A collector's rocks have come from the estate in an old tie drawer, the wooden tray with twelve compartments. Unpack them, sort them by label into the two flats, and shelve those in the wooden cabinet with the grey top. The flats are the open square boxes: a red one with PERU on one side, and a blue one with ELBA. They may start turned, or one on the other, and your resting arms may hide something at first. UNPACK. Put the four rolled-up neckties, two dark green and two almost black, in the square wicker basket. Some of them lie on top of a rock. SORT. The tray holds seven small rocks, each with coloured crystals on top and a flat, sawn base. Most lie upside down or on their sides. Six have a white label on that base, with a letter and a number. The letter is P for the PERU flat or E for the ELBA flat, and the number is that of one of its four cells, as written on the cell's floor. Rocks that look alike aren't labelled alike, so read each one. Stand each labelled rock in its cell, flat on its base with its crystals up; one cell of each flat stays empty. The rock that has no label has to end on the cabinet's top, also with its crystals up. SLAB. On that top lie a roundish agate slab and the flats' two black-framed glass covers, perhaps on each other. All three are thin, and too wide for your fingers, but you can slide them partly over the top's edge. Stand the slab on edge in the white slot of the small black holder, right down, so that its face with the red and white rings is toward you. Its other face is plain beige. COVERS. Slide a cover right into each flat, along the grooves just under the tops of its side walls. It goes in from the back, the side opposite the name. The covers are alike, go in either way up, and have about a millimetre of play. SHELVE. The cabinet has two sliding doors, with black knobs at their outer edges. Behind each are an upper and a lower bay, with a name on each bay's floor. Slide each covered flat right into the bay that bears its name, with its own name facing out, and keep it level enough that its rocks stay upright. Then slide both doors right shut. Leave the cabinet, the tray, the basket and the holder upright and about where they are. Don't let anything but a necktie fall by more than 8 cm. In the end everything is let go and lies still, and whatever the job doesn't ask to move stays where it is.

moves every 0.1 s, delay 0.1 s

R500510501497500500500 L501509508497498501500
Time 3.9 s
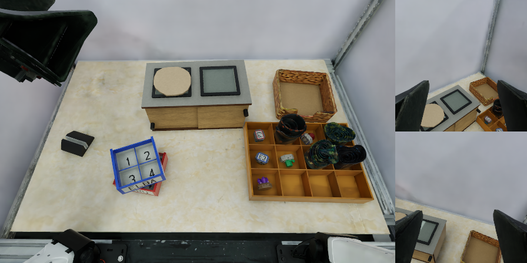C559 R569528334472488595596491527087 L462535319559469574576491436087

R501519502495501499500 L503518516495496502500
R502532503491501498500 L504529526491494504500
R502538501490502498500 L505537534489492505500
R502539499489502497500 L504540539488491506500
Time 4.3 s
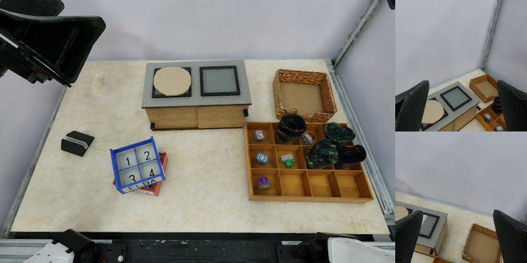C559 R569536336472496596596493528087 L463540324558474577578489438087

R502528497493502497500 L502532531491492505500
R503527498493502497500 L501530528492492505500
R504532499492503497500 L500528527493491505500
R504539500489503497500 L501533531491490506500
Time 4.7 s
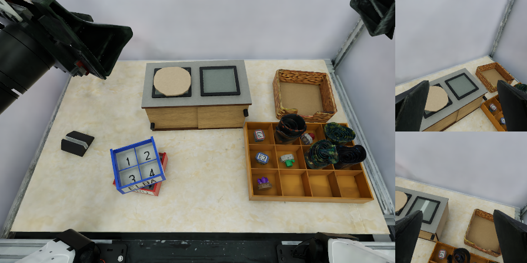C559 R569547337472507596596495528087 L466552334554488583582485445087

R503531499491503497500 L499525525494492506500
R503531500491502497500 L500528526493492506500
R504533500491503496500 L500529527493491506500
R504540500490503496500 L501532531492491506500
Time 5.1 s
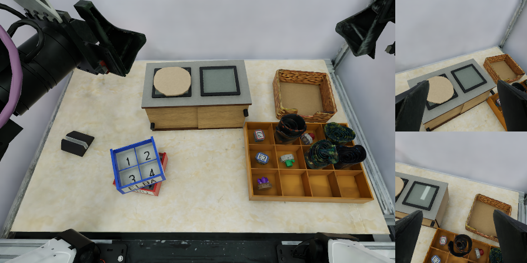C559 R569558337474518595596497527087 L467561341549498587586484451087

R504531499492503497500 L500528526493492506500
R504531499492502497500 L500530527492492506493
R504531500492502496500 L499528526493492506493
R504538500490502496500 L501530530492491506494
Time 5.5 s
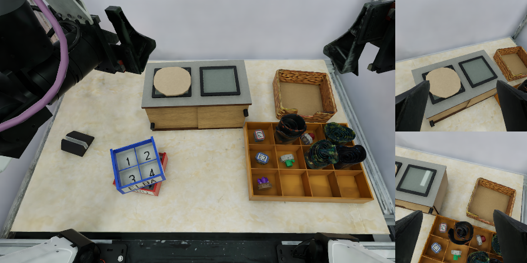C559 R570570338476529592597498526087 L468571350543509590590484459081

R504530500492502496500 L501523524494493505500
R504531500492502496500 L501521525494492504500
R503532501492502496500 L500516525495492503500
R503540502490502496500 L501516529494491503500
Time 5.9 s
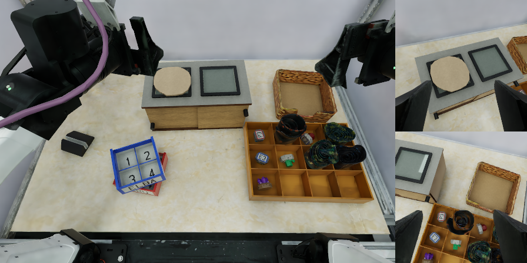C559 R571581338478540589597499525087 L469584357536522590593486466080

R503531501492502497500 L501510524496492502500
R504530502492502497500 L501511524496492502500
R504532503491502497500 L500511525496491502500
R504542505489502496500 L502513530495491503500
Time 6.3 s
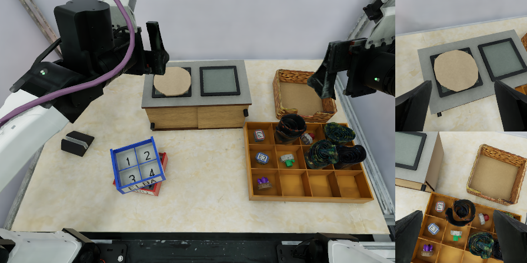C559 R571591338479549585597500523087 L470593365530532590595488473080

R503536505490502496500 L501510525496492502500
R503537505490502496500 L501514525495492503500
R504535505491502496500 L500514525494491503500
R504542504489502496500 L502514531494490503500
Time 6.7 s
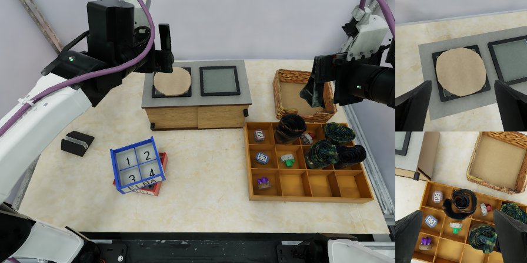C559 R572603339482559578598501522087 L471602372523541588597491479080

R503534505491502497500 L501511525496492502500
R503533506492502497500 L499517524494492503500
R503533507492501497500 L499518524494491503500
R503539507491502496500 L500517531494490503500
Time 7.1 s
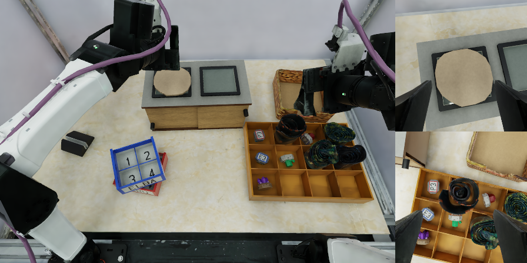C559 R572614339484569571598502520087 L473611380516550585599493485080

R503532508493501497500 L499514525495491503500
R503534508493501496500 L497519523493491504500
R503531508494502497500 L496518521493491504500
R504531509494502497500 L497514524494491503500
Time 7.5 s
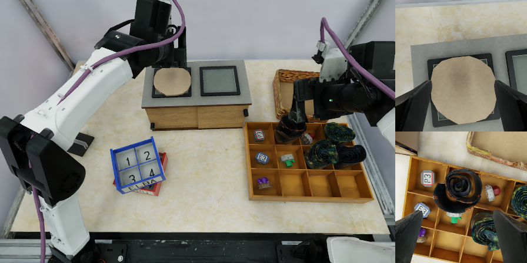C559 R573626340486577562598502519087 L476619387509557582600496492080

R503530508493502497500 L496516520494492503500
R503524508495501497500 L493516514495493503500
R502517507497501497500 L491512509496494503500
R501513506 L490507508498494502500
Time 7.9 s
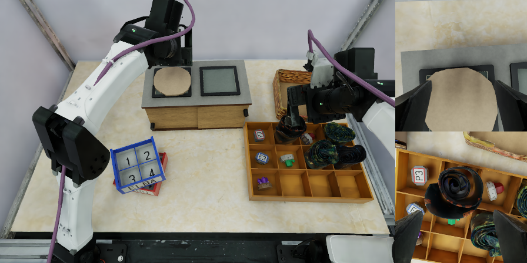C559 R573635341488583555598502518087 L477627392504564577600499495080

R501510505499501498500 L490501509500495501500
R501509505 L490501509500495501500
R501508505 L490499509500495501500
R501505504 L490499510501495501500
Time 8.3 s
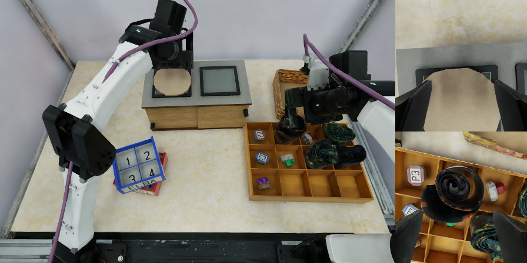C559 R573637341489583554598502518087 L478629393503565576600499496080

R501503504 L490500509501496500500
R501501504 L489501508501496501500
R500501504 L489499508502496500500
R500501504 L490499508502496500500
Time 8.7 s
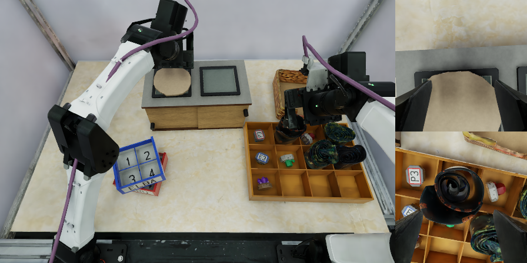C559 R573638342489583554598502518087 L477631394503566575600500497080

R500501503 L491497507502496500500
R500501502 L491497507502496500500
L491497507502497500500
L491497507502497500500
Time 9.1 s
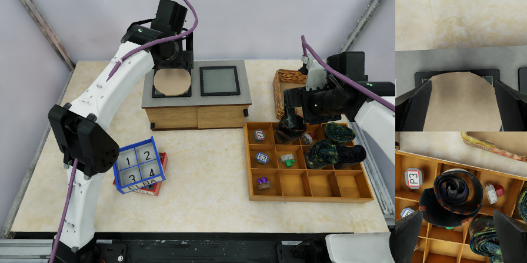C559 R574638342490583555598501517087 L477631394502566575600499497080

L492496506502497501500
L494496505502497501500
L498496504
L500495501
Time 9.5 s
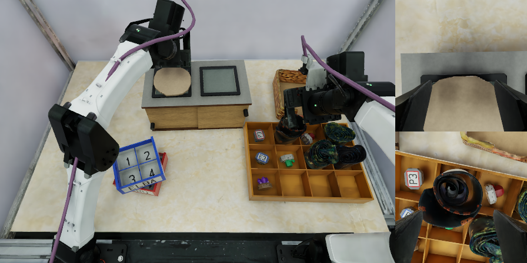C559 R574638343490583555598500517087 L475631396500565576600500500080

L501496500
L501498499
hold
L501501498
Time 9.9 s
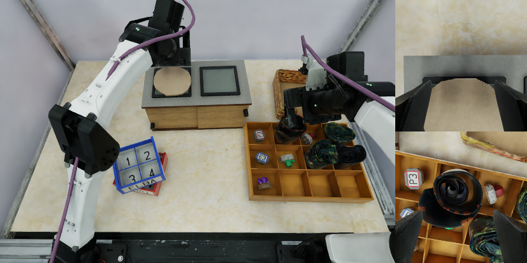C559 R574638343490583555598500517087 L475630396499564577600500501080

L501501498
L501501498
L501501499
hold
hold
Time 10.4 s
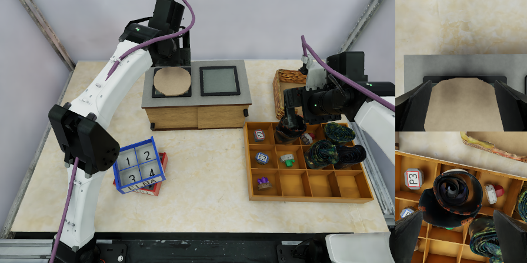C559 R574638343490583555598501517087 L475630396499565576600500501080

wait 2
R500501501498503500500 L501502501
R501501503498506500500 L501504501
R502500506496513501500 L501508502499500499500
R503497509496519501500 L501512503
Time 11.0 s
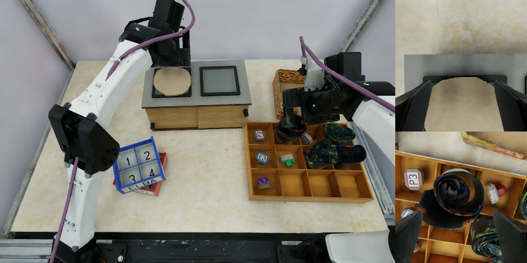C559 R573640343491585553599502514087 L475630396499565576600500501080

R505492513496524501500 L501515503
R505490514497526500500 L502517503
R506490513496528500500 L501517502
R507492510496528500500 L500513502
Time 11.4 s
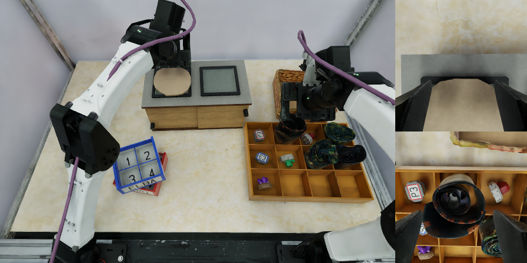C559 R573640347501587549600503492087 L475634396499566575600501501080

R507498508496525500500 L501507502
R508504506497521499500 L500503501
R507511504499514499500 L500501499500500499484
R505515505501509499500 L500501497500500498484
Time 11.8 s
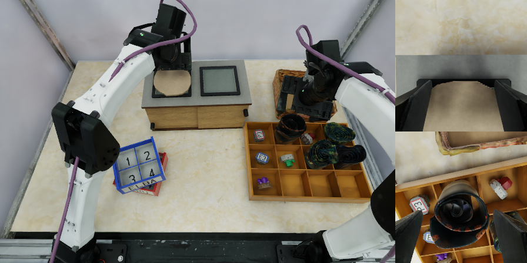C559 R573643350510589544596503473087 L475635397498565576600501502076

R504517504502505499500 L501501492500500498488
R504520502501503499500 L501502487
R504517502 L502502480
R504512502 L501503476497501499500
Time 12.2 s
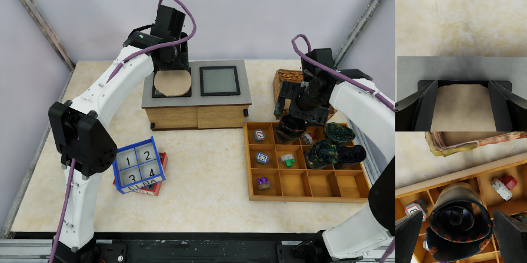C559 R573650349511590543595503470087 L474635396498563577600499503064

R504505503502502498500 L500504473496501500500
R504500503502502498500 L502505471496502501500
R504497504 L504505470496502501500
R504497503 L503506470496502501500
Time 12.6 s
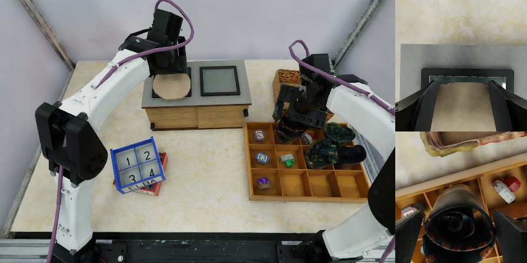C559 R573651349511590543595503469087 L474634391499563578600498503064

R504497503501501498460 L503507473496502501500
R504497502501501498460 L503508476496502501500
R503498501500501498460 L503508480496502501500
R503498501500500498460 L504508482495502501500
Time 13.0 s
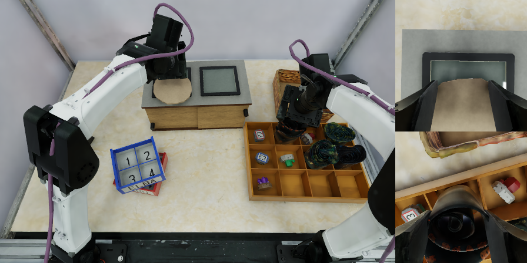C559 R573651349512589543595503468063 L473634387498563578600498503064

R503492499499500498460 L504508484495502501500
R503487497498500499460 L504508485495502501500
R505473500499500499490 L504508485495502501500
R507460504 L504508485495502501500
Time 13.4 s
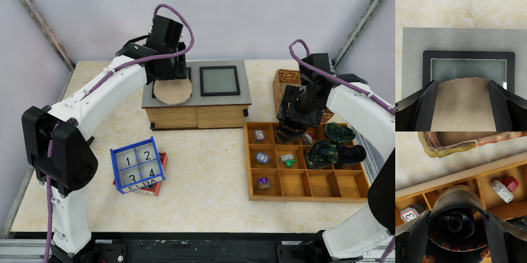C559 R574648349513589543595502468063 L473634387498563578600499503064

R515456513502500499490 L504508485495502501500
R521460518503499498490 L504508486495502501500
R528470519501499498490 L502508489496502501500
R532478520500499498490 L500508492496501501500
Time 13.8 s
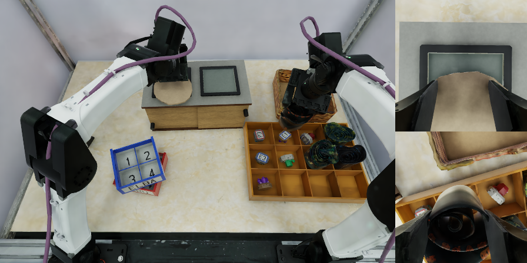C559 R579637357515587548594503467063 L475634384499564577600499503064

R533480524501498498490 L499508494496501501500
R532481526503497498490 L499507496497501501500
R524484519502496499490 L499507496497501501500
R524487521503496499490 L498507497497500501500
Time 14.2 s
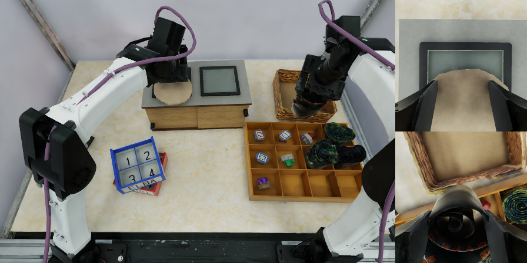C559 R587634364518585550594501465063 L475634384499564577600499503064

R525490523503496500490 L498506497497500501500
R530491530505496499490 L499506497
R526492524504496500490 L499506497
R524495523504496499490 L499506497
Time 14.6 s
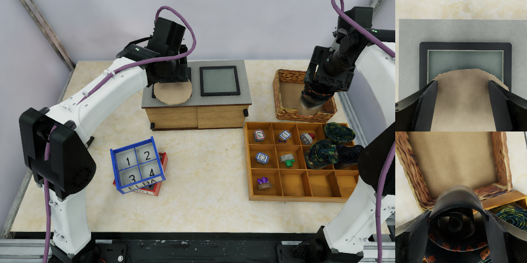C559 R595634371519584551594500465063 L475634384499564577600499503064

R520494523505496499490 L499505497
R520493525506496499490 L499506498
R520494523507496500490 L499505498
R518493521507497500490 L499505498
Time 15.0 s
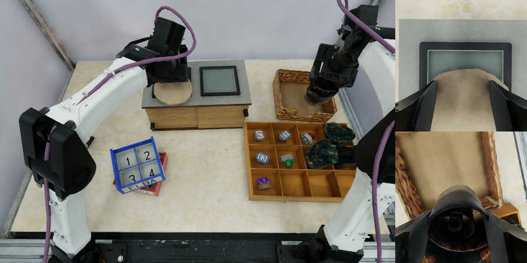C559 R600636376519583552594500466063 L475634384499564577600499503064

R515490518507497500490 L499505498
R512488517507497499490 L499505498
R510488516506496499490 L499505498
R511490514506497499490 L499505498
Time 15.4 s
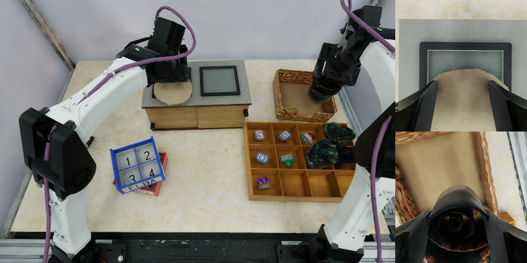C559 R603638379519582553594500466063 L475634384499564577600499503064

R512491514505497500490 L499505498
R512492513505498500490 L499505498
R511491512505497500490 L499505498
R509490510505497500490 L499505498
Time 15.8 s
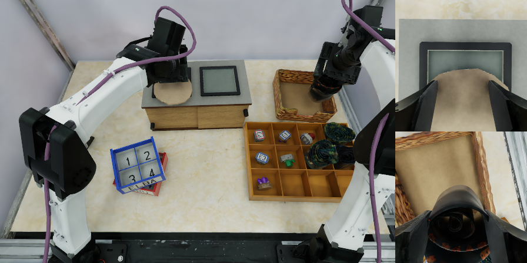C559 R605639381519582554594500466063 L475634384499564577600499503064

R506488508505497500490 L499505498
R506487508505497500490 L499505498
R505487508505497500490 L499505498
R505487508505498500490 L499505498
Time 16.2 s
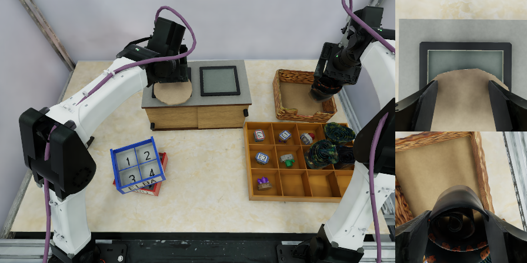C559 R606639381519582554594500467063 L475634384499564577600499503064

R505488507504498500490 L499505498
R503492505503499500490 L499505498
R501497502 L499505498
L499505498
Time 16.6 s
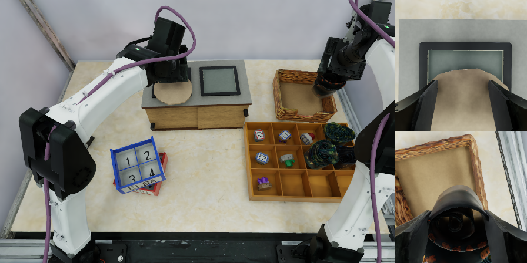C559 R607635383519579558595501468063 L475634384499564577600499503064

R499503499 L499505498
R499503499 L499505498
R499503499 L499505498
R500502499 L499505498
R500503499 L499505498
R499502499 L499505498
R499502499 L499505498
R499502499 L499505498
R499501499 L499505498
R499505498496500501490 L500503499499501500500
R500509496493500502490 L500502501
R500516495489500504490 L502498503501501499500
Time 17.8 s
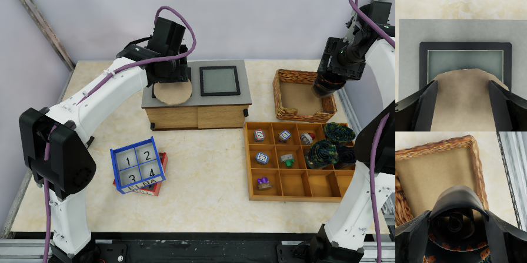C559 R607637384518580557595501469063 L475634384499564577600499503064

R501521493486500505490 L503495506503500498500
R501525492488500504490 L504489508504501497500
R501529491490500503490 L506483510506501496500
R501530490492500502490 L505480514504501497500
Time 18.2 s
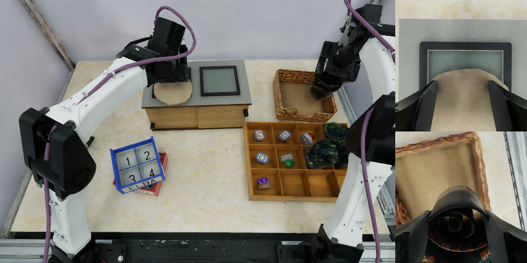C559 R608644385515586549595501469063 L475634384499564577600499503064

R501530492494500502490 L504478519502501498500
R501527494495500502490 L503479524501500500500
R501523495497500501490 L501480528502499500500
R502513496 L499480525504499500500
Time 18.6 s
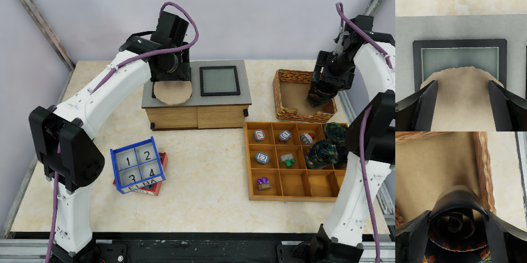C559 R607652383514589544595501469063 L477634384500571571600500500064

R502506497 L497480522507498499500
R502498499500500500516 L496482521509498498500
R502495500501500500516 L496484521511498497500
R502495498500500500515 L496490522511498497500
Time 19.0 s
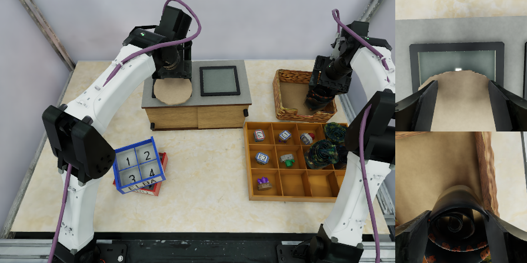C559 R607655383513589544595501469076 L477634385500573569600501499064

R502496497 L496496521511498498500
R502489496 L496500521510498498500
R501481496 L496504520509498499500
R498471489501501500509 L495506520507498500500
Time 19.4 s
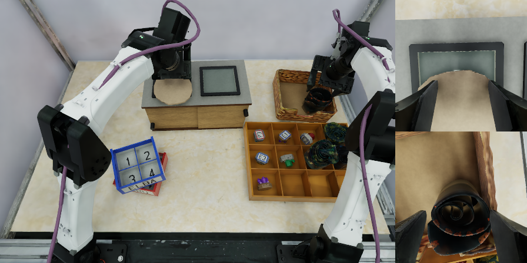C559 R608653383514589544595501468079 L477634385501571571600499499064

R496462481502502499509 L495507519506498500500
R492467466501503499506 L495507519506498500500
R488470453501504499500 L495507519506498500500
R487474449502505499500 L495507519506498500500
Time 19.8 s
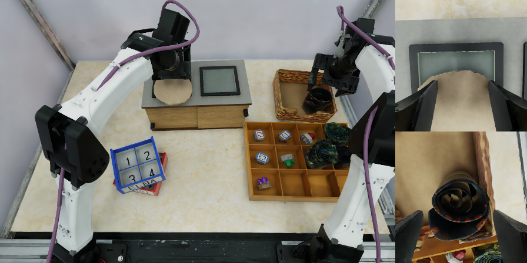C559 R606649375513590542595501468086 L477634385501570571600499499064

R488478454504506499500 L495508518505498501500
R489483459505507498500 L495508517505498501500
R489488459504507498500 L495508516505498501500
R491490469503506498500 L495508516505498501500
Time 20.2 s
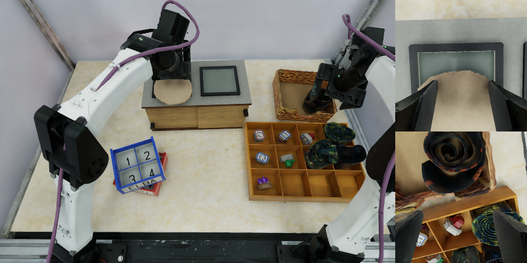C559 R602645360514590542593502464086 L477634385502570572600498499064

R491489469503506498500 L495509514504498501500
R491489467504506498500 L496509512504498501500
R488492457502506498500 L496510510503498501500
R489491465502505498500 L496510509503498502500
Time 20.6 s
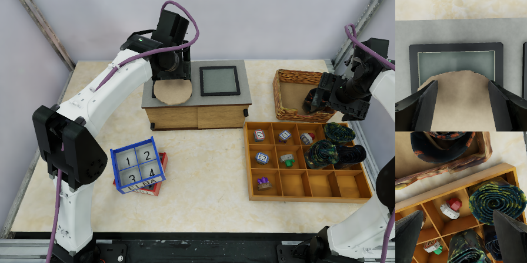C559 R599644347517589542592502460086 L477634385502569572600498499064

R489489467503506498500 L496510507503498502500
R488493465502506498500 L496510506502498502500
R487498455500507499500 L496510504502498502500
R489496464500505499500 L496510504
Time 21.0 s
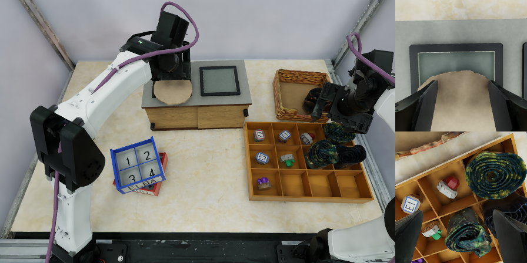C559 R596643338518588543590502457086 L477634385502568573600498500064

R491495465500505499500 L496510503
R491497466499505499500 L495510502
R490502462497505499500 L495510501
R490502464497505499500 L494511500500498502500
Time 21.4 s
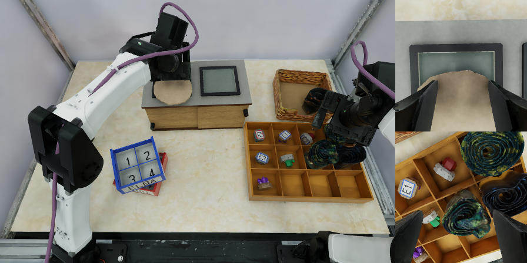C559 R593641330520587546589503455086 L477634385502567574600497500064

R492501469497505499500 L494511500500498503500
R495503476496504499500 L494511500499498503500
R495504478496504499500 L494511499499498503500
R496505479496503499500 L494511497498498503500
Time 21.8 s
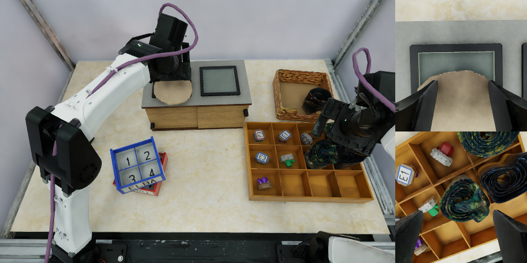C559 R592639325521586546588504453086 L477634385502566575600497500064

R495505478496503499500 L494511496498498503500
R495503479497503499500 L494511496498498503500
R496502480497503499500 L494511495498498503500
R496504482496503499500 L495511496498498503500
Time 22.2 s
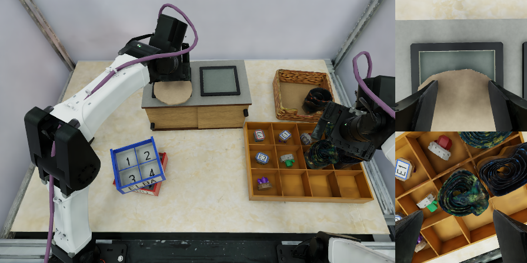C559 R591639322522586546588504452086 L477634384502566575600497500064

R497505484496503499500 L495512495498499503500
R498505486496502499500 L495512495498499503500
R498506487496502499500 L496512495498499503500
R499504488496502499500 L496512496498499503500
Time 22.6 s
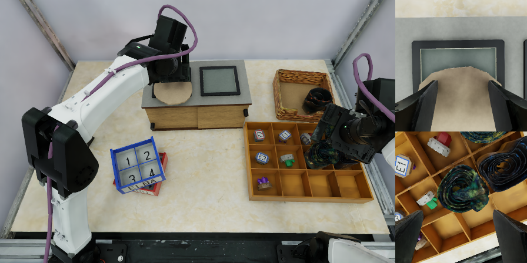C559 R590639320522586546587504451086 L477634383502566575600497500064

R499504489496502499500 L496511498498499503500
R499504490496501499500 L496511498498499503500
R500503493 L496511498498499503500
R500502496 L496511498498499503500
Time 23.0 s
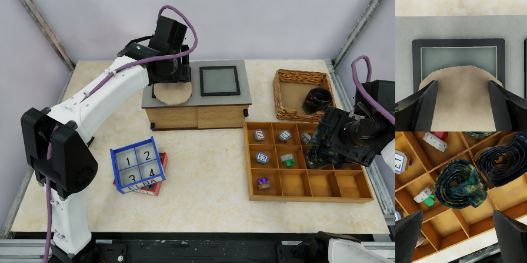C559 R590640318523587543587502450086 L477634383501566575600498500064

L496511498498499502500
L496511498497499502500
L496511498497499502500
L496511498497499502500
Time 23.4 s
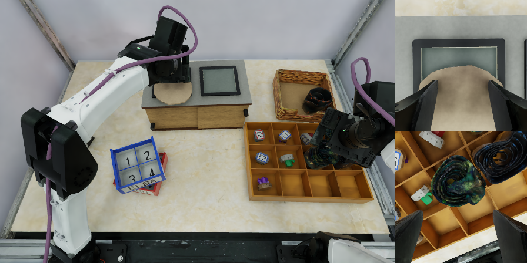C559 R590640317523588542587501450086 L477634383501565576600498500064

L496511498497499502500
L496511498497499502500
L496511498497499502500
L496511498497499502500
L496511498497499502500
R502500501501503500488 L497509500498499502500
R505501502501506500488 L497508501499499502500
R510502502501514500492 L499504503500499501500
R515504503501520500500 L500501506502499500500
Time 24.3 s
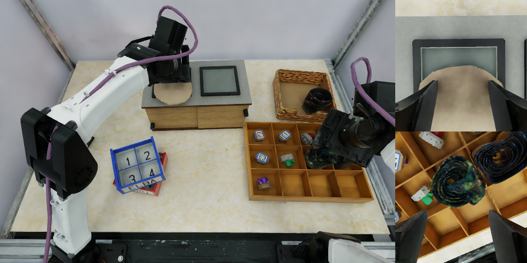C559 R590640317525587542584502446075 L477634383501565576600498500064

R519505504500524500500 L502495509504499499500
R522506505500527500500 L503488512506499498500
R524504505501529500500 L503485516505499498500
R525500506502530499500 L502481520505499498500
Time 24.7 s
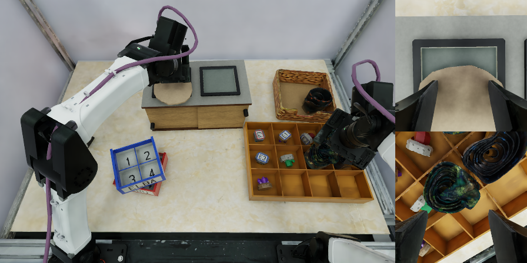C559 R593644318532588534572501431075 L477634383501566575600498500064

R526497507503530499500 L499481527503499499500
R526497507503530499500 L497481533503499500500
R526498505502531499500 L497480536504499500500
R525499503501531499500 L493479536506498499500
